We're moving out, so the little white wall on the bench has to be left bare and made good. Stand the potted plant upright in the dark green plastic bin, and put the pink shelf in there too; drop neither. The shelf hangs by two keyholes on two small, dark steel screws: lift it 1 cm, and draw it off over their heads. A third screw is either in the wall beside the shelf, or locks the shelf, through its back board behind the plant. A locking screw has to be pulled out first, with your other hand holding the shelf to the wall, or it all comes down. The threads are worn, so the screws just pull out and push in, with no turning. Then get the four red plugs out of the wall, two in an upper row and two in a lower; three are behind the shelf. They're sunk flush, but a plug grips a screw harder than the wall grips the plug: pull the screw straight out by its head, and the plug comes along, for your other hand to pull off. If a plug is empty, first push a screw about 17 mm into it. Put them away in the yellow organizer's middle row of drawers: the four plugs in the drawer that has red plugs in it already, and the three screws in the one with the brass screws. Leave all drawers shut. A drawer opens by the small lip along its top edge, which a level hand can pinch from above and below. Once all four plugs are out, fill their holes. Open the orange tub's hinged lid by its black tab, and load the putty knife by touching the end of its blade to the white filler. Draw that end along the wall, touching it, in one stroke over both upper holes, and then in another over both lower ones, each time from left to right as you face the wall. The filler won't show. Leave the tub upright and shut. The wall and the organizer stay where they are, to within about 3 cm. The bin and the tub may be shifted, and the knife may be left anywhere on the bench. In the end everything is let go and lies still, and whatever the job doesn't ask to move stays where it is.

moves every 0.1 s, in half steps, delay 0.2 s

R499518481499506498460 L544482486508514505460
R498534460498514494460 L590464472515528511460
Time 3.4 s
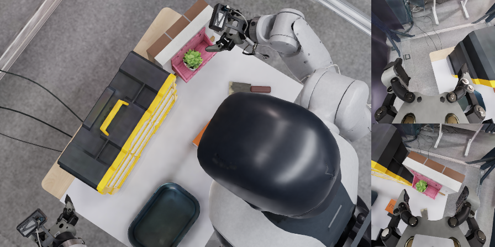C581 R515826374420556522527501596121e613815301 L404823243445559559573500568121e510817192

R496544444494516496467 L607464460515530511460
R495544442494516496485 L609468465517530511460e587464403
R498546443493516494495 L611474482516530509460e587456407
R495544442494516496500 L616486497514532508460
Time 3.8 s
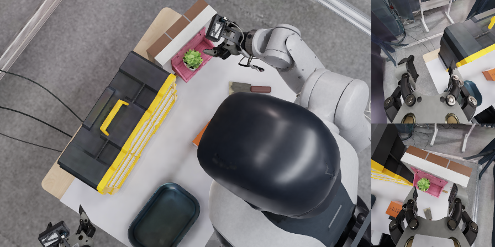C581 R514832368425559529536500593080e612814292 L421815239454547576585499552070e522815183

R496544444496516495500 L618490517517532506475
R495546442494514496500 L615492527519530504488e564420403
R495540446494514496500 L609498529514530503500
R499538451494512496500 L607504528510530503500
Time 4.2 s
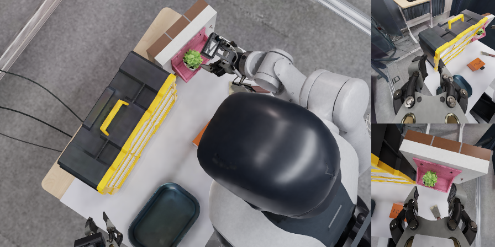C581 R514841358431562537547499588077e612810278 L444810241470532590595500531023e537806169

R497526465495508498500e515484488 L575504518508520499500e509436439
R500520477497506497500e519492504 L547504510504514499500e500458461
R500508489 L523504504500508500500
R500504494 L510500503
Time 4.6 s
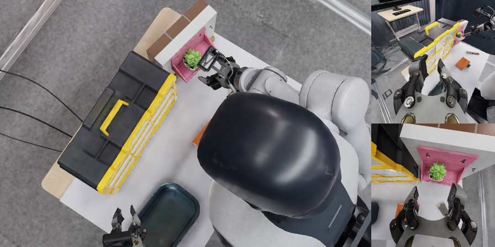C581 R513846351436565541554501584077e612806272 L460809245484524596599500517022e542792154

hold
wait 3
R485528523500510500500
R470556546500518500500
R460556547498516501500
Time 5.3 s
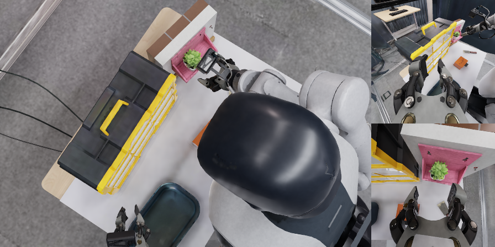C581 R513849351437565542556500583077e612807273 L462810246487524596599500513022e542790152

R461544543499510503500e460536541
R465532532e477528541
R472526523
R480514514
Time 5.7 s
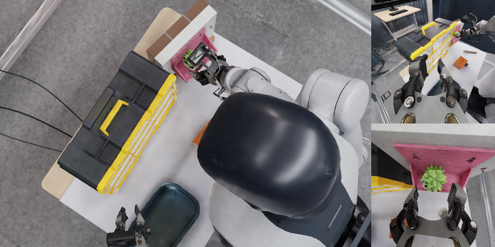C581 R508858358441566547563501578077e605812277 L462810246487524596599500513022e542790152

R487508511
R492502507500500500494
R496500506500500500494
R497496503500500500488
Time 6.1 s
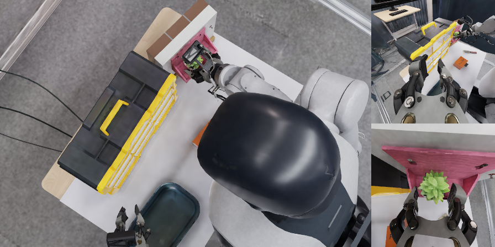C581 R504862361441566547563501578076e602815281 L462810246487524596599500513022e542790152

R499498503500500500488
R499498503501500502488
R499496503503500501488
R500498500500500500488
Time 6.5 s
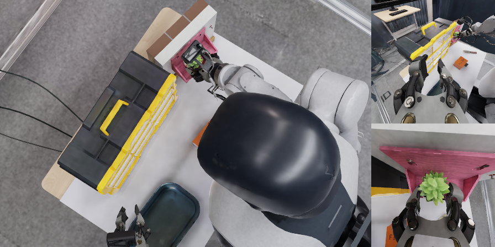C581 R503863361441566547563500578064e601816282 L462810246487524596599500513022e542790152

R500500500500500500488
R500500500500500500488
R500500500500500500494
R500500500500500500494
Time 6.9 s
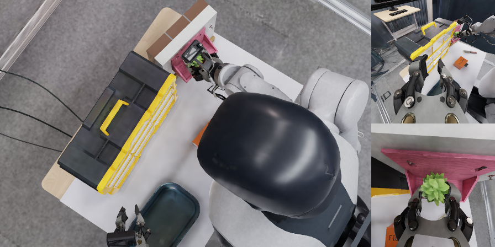C581 R503862362441565547563500578054e601816282 L462810246487524596599500513022e542790152

R500498500500500500494
R500500500500500500504
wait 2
R508478493
R516458485500498500500
R542464454501488502500
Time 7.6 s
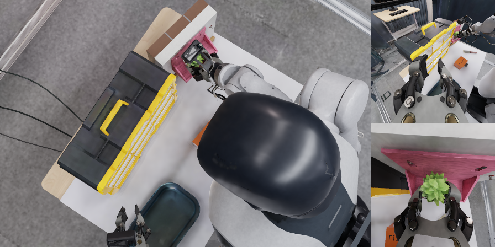C581 R504862361441566547563500578053e603815281 L462810246487524596599500513022e542790152

R569484423501478502500
R563504406499464498500
R538506402499454496500
R506506404501444497500
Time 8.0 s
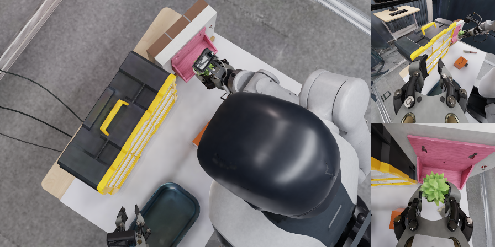C581 R512856351435564540553501585053e614808277 L462810246487524596599500513022e542790152

R485508403499436498500
R474508403500432500500
R473508407502432499500
R469506407503434501500
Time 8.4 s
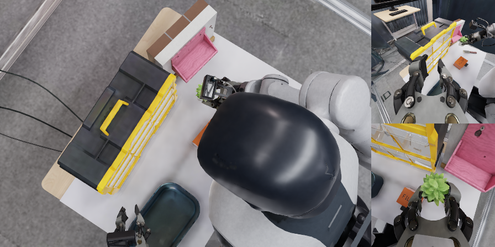C581 R512858330425566510514501599053e626802284 L462810246487524596599500513022e542790152

R467506408503434501500
R463508403501436502500
R459510404501438502500
R455512397501440502500e435540593
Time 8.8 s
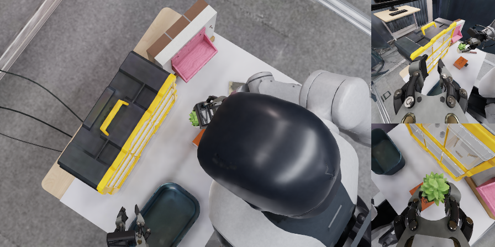C581 R507860309429566474467501594053e625807300 L462810246487524596599500513022e542790152

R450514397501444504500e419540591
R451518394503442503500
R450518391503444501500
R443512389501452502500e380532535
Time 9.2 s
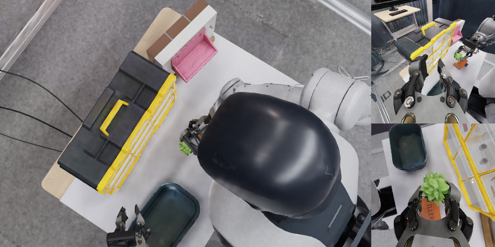C581 R500864287446565447431501572053e612814315 L462810246487524596599500513022e542790152

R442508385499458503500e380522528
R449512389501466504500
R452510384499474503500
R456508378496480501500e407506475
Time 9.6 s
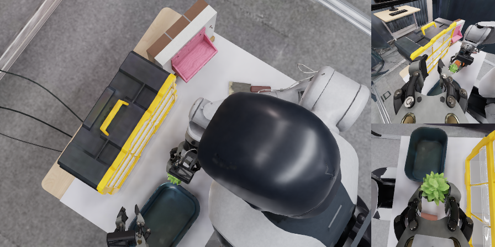C581 R491868265466566433412501547053e590820320 L462810246487524596599500513022e542790152

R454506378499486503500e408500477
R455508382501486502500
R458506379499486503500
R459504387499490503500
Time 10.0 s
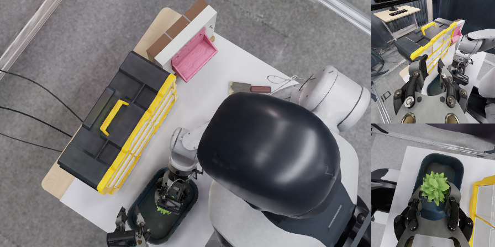C581 R483872242474566429406501535053e573822314 L462810246487524596599500513022e542790152

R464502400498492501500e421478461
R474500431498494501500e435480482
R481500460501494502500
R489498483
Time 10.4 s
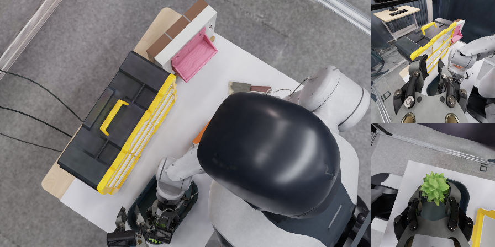C581 R477874223478565427405501530053e560820305 L462810246487524596599500513022e542790152

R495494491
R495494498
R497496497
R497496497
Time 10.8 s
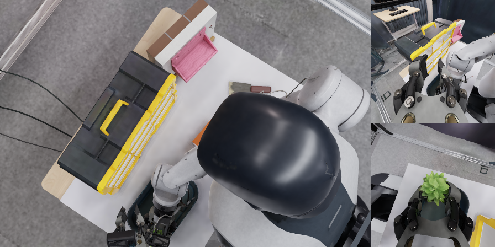C581 R475875218480565427404501527053e555818303 L462810246487524596599500513022e542790152

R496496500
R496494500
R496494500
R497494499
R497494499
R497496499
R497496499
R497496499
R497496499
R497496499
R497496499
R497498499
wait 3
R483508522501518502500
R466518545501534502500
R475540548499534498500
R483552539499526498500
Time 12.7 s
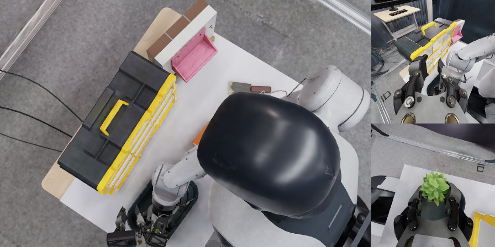C581 R471875220472565429407499536053e555818303 L462810246487524596599500513022e542790152

R495570521501514497500
R501582508
R504562500
R501536502
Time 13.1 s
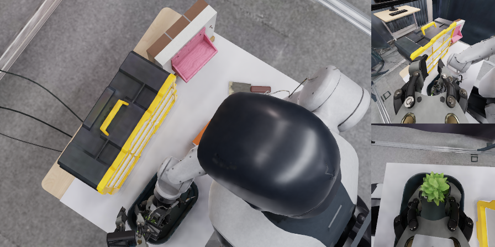C581 R467886227462565434413500550053e558819303 L462810246487524596599500513022e542790152

R498512501
R500504500
R499500498500500500514
R500500500500500500513
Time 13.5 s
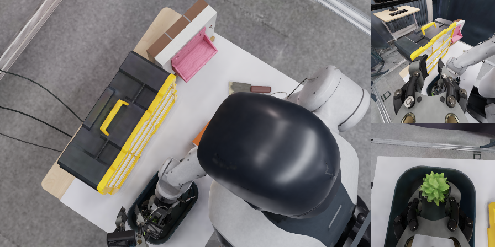C581 R468893227462565434413500550053e555818302 L462810246487524596599500513022e542790152

R500500500500500500510
hold
hold
hold
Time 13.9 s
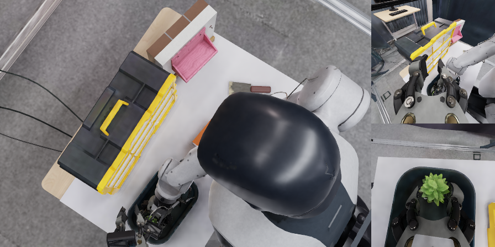C581 R468892227462565434413500550065e555818302 L462810246487524596599500513022e542790152

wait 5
R512470521
R524440540
R533430560498502501494
R540434571500504500494
R547442591500506500488
